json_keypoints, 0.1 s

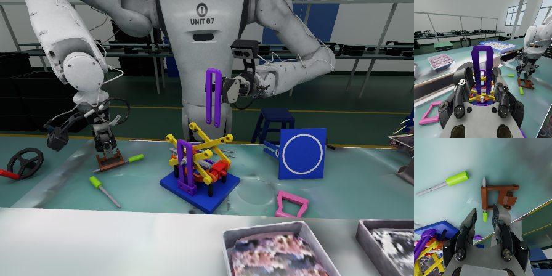R 341 -283 62, -5 -3 -100, -83 -56 5, 34. L 352 41 260, 78 -61 13, -62 -78 1, 40. Camera 844 18 394, -87 0 -49, 0 100 0
{"right": {"points": [346.1, -279.6, 181.4, 363.0, -268.2, 60.1, 318.4, -298.5, 63.1]}, "left": {"points": [258.7, 114.7, 244.5, 333.6, 17.6, 260.2, 370.7, 64.6, 259.6]}}

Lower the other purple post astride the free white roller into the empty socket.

{"right": {"points": [346.3, -279.5, 181.6, 362.8, -268.4, 60.3, 318.7, -298.3, 63.3]}, "left": {"points": [265.0, 110.4, 236.2, 353.1, 30.5, 254.9, 365.3, 46.4, 254.9]}}
